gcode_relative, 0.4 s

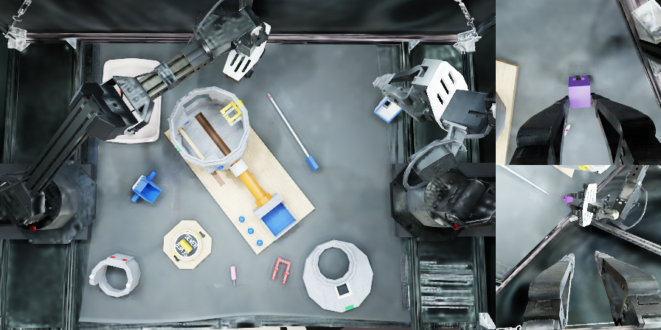R 179 -220 350, 39 57 -72, 26 68 68, 24. L 335 -12 37, 1 1 -100, 87 -50 0, 24. Camera 7 6 846, 10 -2 -99, 0 -100 2

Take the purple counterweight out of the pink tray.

T1 G91 G1 X0.0 Y0.0 Z0.0 A0.0 B0.0 C0.0 S25.2
T2 G91 G1 X0.0 Y0.5 Z-6.3 A-0.3 B0.1 C-0.4 S0.0
